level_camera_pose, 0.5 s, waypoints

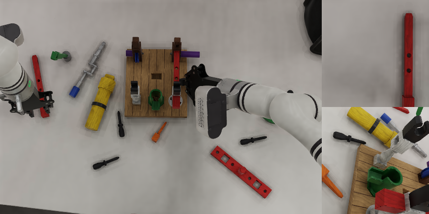R 52 968 338, -56 72 41, -7 -53 84, 0. L -271 962 270, 0 100 -3, 97 0 25, 30. Camera 1018, 0 96 28, 100 0 0
R513742334444572541493447584000 L432740317500600497597500525030

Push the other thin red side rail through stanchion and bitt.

L433751319501600497597500525030
